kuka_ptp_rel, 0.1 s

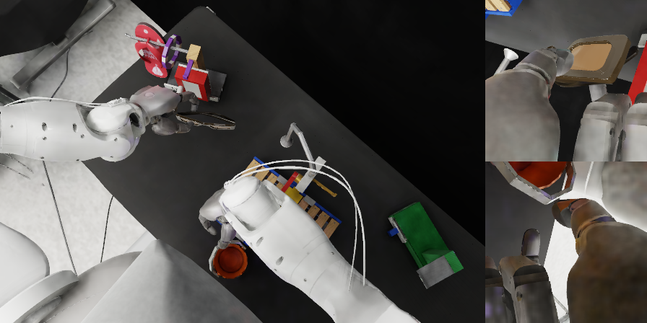R joints 99 -4 -31 89 -91 32 18, 225 72 122, -41 -42 -81, -19 -83 52, 25, tips -41 -82 195, -38 -112 194, -19 -80 96, 0 -82 92, 20 -87 81. L joints 65 -88 -6 115 -80 -23 -26, 392 321 144, 29 -40 -87, 81 59 -1, 24, tips -42 84 195, -40 116 196, -17 78 100, 1 80 93, 21 83 84. Camera 261 25 998, 15 14 -98, 68 -73 0

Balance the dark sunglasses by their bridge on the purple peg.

R: GRIP(27.8)
L: PTP_REL {A1 0.44, A2 -0.92, A3 0.44, A4 0.33, A5 0.43, A6 0.99, A7 0.50}
L: GRIP(10.6)
